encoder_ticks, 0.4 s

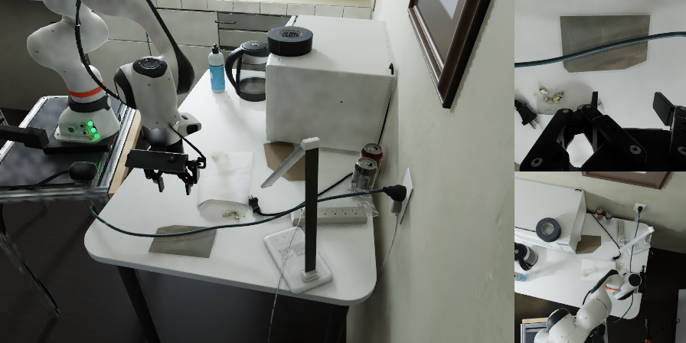R joints -35 16 -18 -126 6 142 -136, 332 -453 132, -1 -3 -100, -97 22 0, 70. Camera 497 -1176 795, 5 76 -64, 100 -7 0
1645,2229,1839,615,2117,3668,504,70

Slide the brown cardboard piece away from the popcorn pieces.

1586,2350,1880,689,2179,3696,409,70
